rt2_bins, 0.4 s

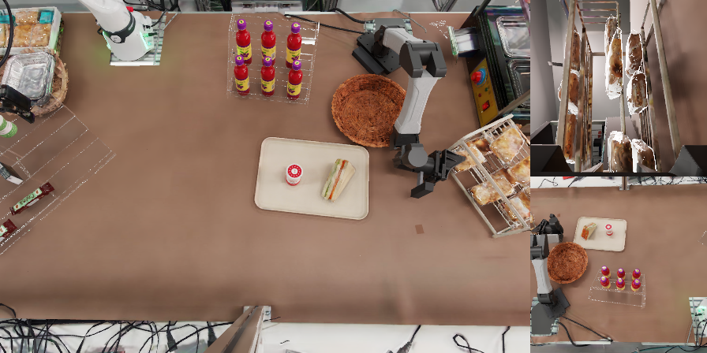R 124 495 92, -68 73 -6, 3 -5 -100, 36. Camera 844 473 1049, -18 -28 -94, -83 56 -1

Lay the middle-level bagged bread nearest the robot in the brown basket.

0 128 128 128 127 128 129 131
